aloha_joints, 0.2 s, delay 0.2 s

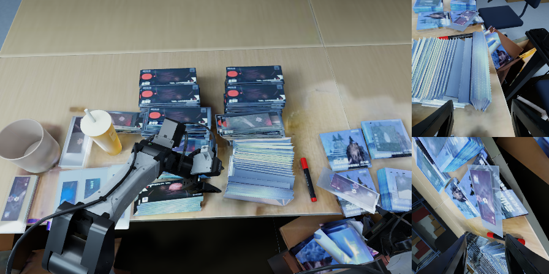R joints -76 78 40 -28 -44 60, 182 -468 102, 75 -11 -65, -50 54 -68, 43. L joints -23 102 71 -40 55 66, 287 -44 147, -15 -83 -53, -99 17 2, 64. Camera 28 -12 881, 47 0 -88, -3 -100 -1
[-0.406, 1.779, 1.236, -0.693, 0.968, 1.148, 0.65, -1.321, 1.370, 0.705, -0.484, -0.774, 1.047, 0.44]

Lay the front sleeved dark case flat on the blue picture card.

done
